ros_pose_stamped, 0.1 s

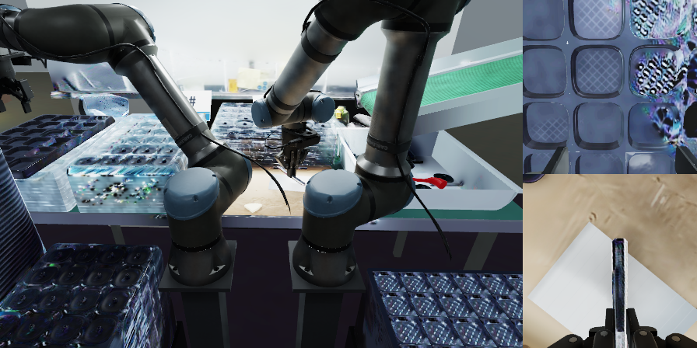R 384 -98 42, -1 -1 -100, -55 84 0, 12. L 407 798 251, 0 0 -100, -12 -99 0, 88. Camera -563 -8 560, 88 1 -48, 1 -100 0
right_pose: {position: {x: 0.3838, y: -0.0977, z: 0.0424}, orientation: {x: 0.286, y: -0.958, z: 0.002, w: 0.004}}
right_gripper: {position: 0.0122}
left_pose: {position: {x: 0.4067, y: 0.7985, z: 0.2510}, orientation: {x: 0.998, y: -0.059, z: -0.001, w: 0.001}}
left_gripper: {position: 0.0875}

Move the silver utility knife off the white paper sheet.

right_pose: {position: {x: 0.3837, y: -0.0968, z: 0.0616}, orientation: {x: 0.286, y: -0.958, z: 0.002, w: 0.003}}
right_gripper: {position: 0.0000}
left_pose: {position: {x: 0.4065, y: 0.7986, z: 0.2510}, orientation: {x: 0.998, y: -0.059, z: -0.001, w: 0.001}}
